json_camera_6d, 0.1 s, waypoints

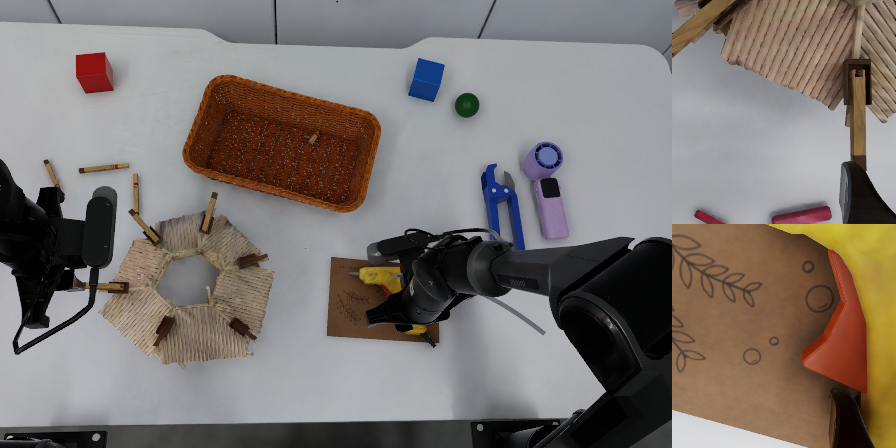R 113 140 864, -7 40 91, 96 -23 18, 29. L -317 61 693, 3 38 92, 7 92 -38, 22. Camera 862, 7 -38 -92
{"right": {"position": [0.113, 0.140, 0.864], "rotation": [-0.284, -0.885, 0.369, 0.956, -0.233, 0.178], "gripper": 0.029}, "left": {"position": [-0.317, 0.061, 0.693], "rotation": [0.997, -0.082, -0.002, 0.075, 0.921, -0.383], "gripper": 0.022}}

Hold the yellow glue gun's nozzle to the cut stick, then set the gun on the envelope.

{"right": {"position": [0.113, 0.139, 0.870], "rotation": [-0.279, -0.890, 0.362, 0.958, -0.231, 0.171], "gripper": 0.000}, "left": {"position": [-0.319, 0.061, 0.690], "rotation": [0.997, -0.080, 0.006, 0.076, 0.918, -0.389], "gripper": 0.022}}
